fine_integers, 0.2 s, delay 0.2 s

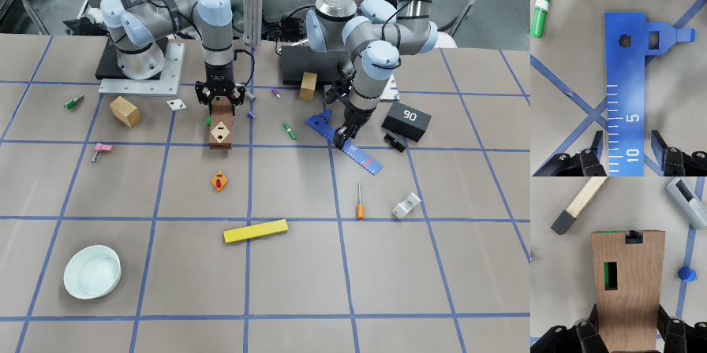R 226 -86 50, 18 0 -98, 0 100 0, 63. L 304 285 22, 1 0 -100, -69 72 0, 58. Camera 891 -2 803, -51 5 -86, 1 100 5
22582,-8628,4989,10,29646,55,6333,30364,28457,2186,-11651,29116,-6,5787

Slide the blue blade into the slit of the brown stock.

22592,-8635,4992,12,29645,53,2355,30370,28437,1547,-11643,29133,-3,5839
